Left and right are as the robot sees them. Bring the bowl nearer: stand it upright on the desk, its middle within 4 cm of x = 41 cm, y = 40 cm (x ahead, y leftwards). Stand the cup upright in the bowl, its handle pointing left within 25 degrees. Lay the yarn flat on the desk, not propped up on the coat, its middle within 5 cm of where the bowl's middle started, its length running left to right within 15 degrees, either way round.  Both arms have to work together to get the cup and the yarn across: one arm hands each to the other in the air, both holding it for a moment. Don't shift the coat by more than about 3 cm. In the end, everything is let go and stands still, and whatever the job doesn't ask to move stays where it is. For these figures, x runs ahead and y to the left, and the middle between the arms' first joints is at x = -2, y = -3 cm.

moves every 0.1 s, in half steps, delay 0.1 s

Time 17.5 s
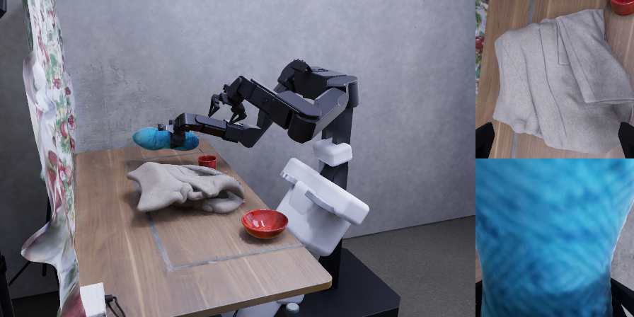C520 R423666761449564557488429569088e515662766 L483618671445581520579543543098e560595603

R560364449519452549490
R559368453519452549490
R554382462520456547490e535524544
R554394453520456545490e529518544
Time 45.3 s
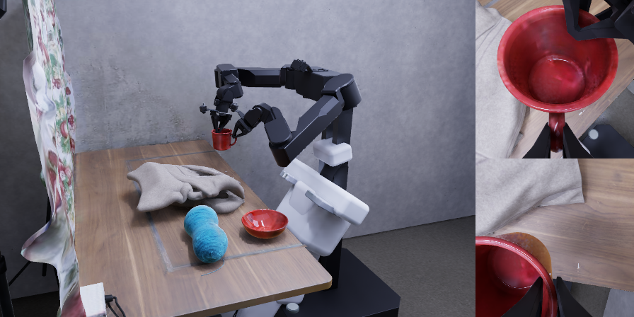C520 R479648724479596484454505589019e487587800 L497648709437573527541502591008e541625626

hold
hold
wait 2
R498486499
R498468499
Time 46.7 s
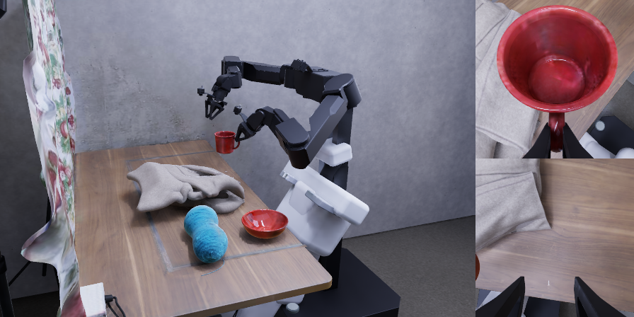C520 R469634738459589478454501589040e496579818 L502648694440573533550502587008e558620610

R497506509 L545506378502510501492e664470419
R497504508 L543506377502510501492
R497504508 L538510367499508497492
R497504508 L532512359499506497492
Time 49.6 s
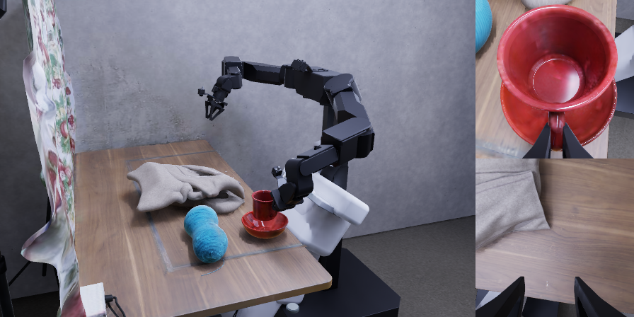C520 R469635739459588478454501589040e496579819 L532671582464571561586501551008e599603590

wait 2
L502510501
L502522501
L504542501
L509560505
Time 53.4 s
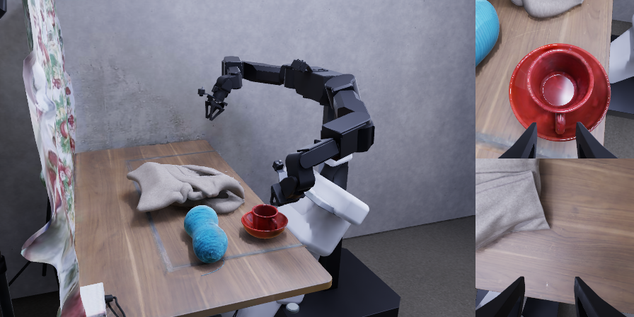C520 R469635739459588478454501589040e496579819 L532664580464570561587501550030e598598590

hold
hold
hold
hold
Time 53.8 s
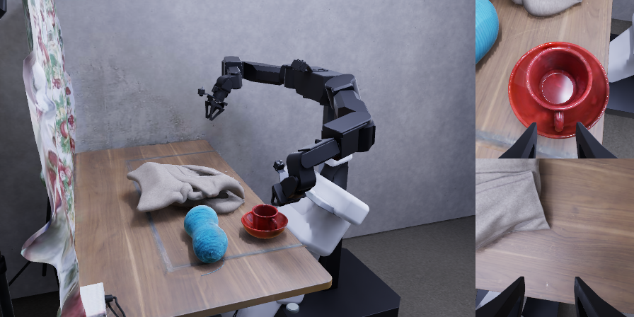C520 R469635739459588478454501589040e496579819 L533664579464571561586501550030e599598590

hold
hold
hold
hold
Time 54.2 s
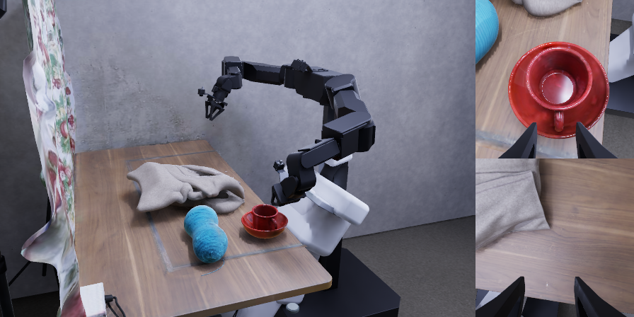C520 R469635739459588478454501589040e496579819 L533664579464571561586501550030e599598590

hold
hold
hold
hold
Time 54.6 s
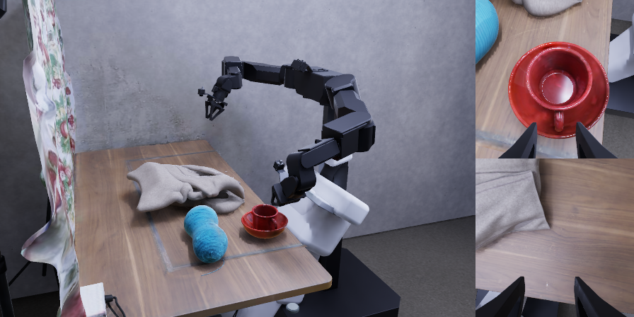C520 R469635739459588478454501589040e496579819 L533664579464571561586501550030e599598590

hold
hold
hold
hold
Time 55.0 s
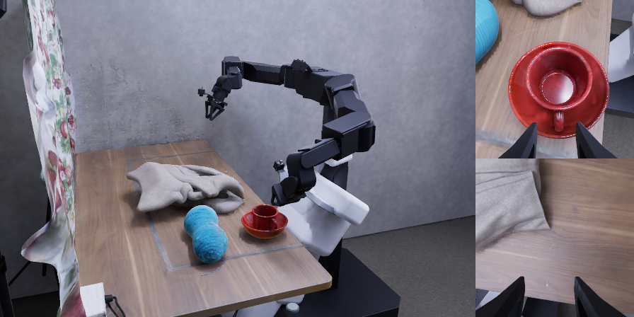C520 R469635739459588478454501589040e496579819 L533664579464571561586501550030e599598590

done
